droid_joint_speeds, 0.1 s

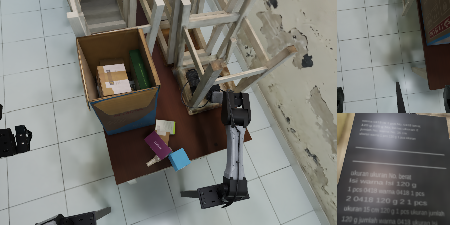R joints -12 163 102 13 -13 -21, 600 -397 38, 69 8 -72, 20 -98 8, 97. L joints 13 77 98 -84 5 11, 274 353 504, 46 1 -89, 1 -100 0, 98. Camera 61 13 1082, 35 -17 -92, -19 -97 11

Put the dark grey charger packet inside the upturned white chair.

[-0.01, -0.09, -0.05, 0.03, -0.05, 0.04, 0.00, 0.00, 0.00, 0.00, 0.00, 0.00, 0.00, 0.00]
